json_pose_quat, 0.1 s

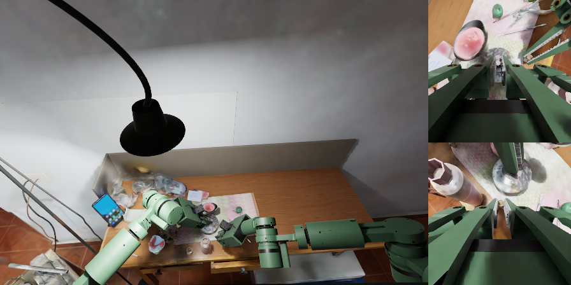R 437 -17 46, 24 35 -91, 82 -57 0, 11. L 495 34 62, 21 -45 -87, -91 -42 0, 9. Base. Camera 111 -1 903, 71 0 -70, -1 -100 -1
{"right": {"position": [0.437, -0.017, 0.046], "rotation": [0.101, -0.866, -0.450, -0.193], "gripper": 0.011}, "left": {"position": [0.495, 0.034, 0.062], "rotation": [0.139, 0.815, -0.520, 0.216], "gripper": 0.009}, "base": [0.000, 0.000, 0.000]}

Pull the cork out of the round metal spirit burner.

{"right": {"position": [0.433, -0.018, 0.044], "gripper": 0.001}, "left": {"rotation": [0.140, 0.815, -0.520, 0.216], "gripper": 0.000}, "base": [0.000, 0.000, -0.001]}
